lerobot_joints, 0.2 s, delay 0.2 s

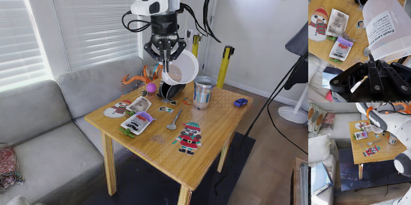R joints 15 17 -2 -72 -6 87 -107, 619 114 223, -2 -11 -99, -86 -51 8, 6. Camera 339 593 429, 48 -70 -52, -83 -56 1
{"j1.pos": 14.7, "j2.pos": 17.1, "j3.pos": -1.7, "j4.pos": -72.3, "j5.pos": -5.9, "j6.pos": 86.5, "j7.pos": -107.4, "grip.pos": 7}

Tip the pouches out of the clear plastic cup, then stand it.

{"j1.pos": 10.2, "j2.pos": 17.7, "j3.pos": -0.6, "j4.pos": -66.8, "j5.pos": 6.2, "j6.pos": 71.5, "j7.pos": -114.1, "grip.pos": 0}
